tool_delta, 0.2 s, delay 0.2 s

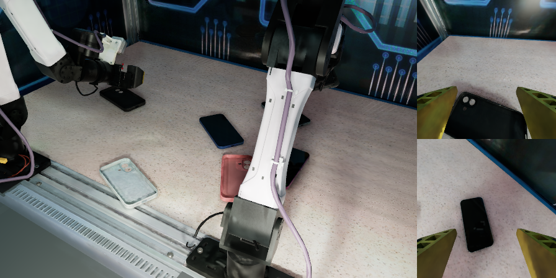R 242 464 903, -6 75 66, 96 -12 23, 93. L -237 485 1032, 44 41 80, 88 -4 -47, 93. Camera 556, 0 57 82, 100 -1 0

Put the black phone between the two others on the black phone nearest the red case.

R487470554529485483500
